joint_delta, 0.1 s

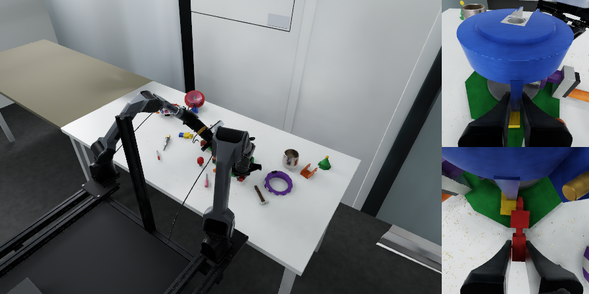R joints 18 108 -54 15 29 -35, 335 -170 31, 20 15 -97, 65 -76 1, 15. L joints -17 137 -89 99 -58 -50, 420 -20 48, 3 -87 -49, -100 -5 1, 12. Camera -458 -636 948, 63 45 -63, 59 -81 1

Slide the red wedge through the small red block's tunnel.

R491494505497519499485 L502499499507503499488
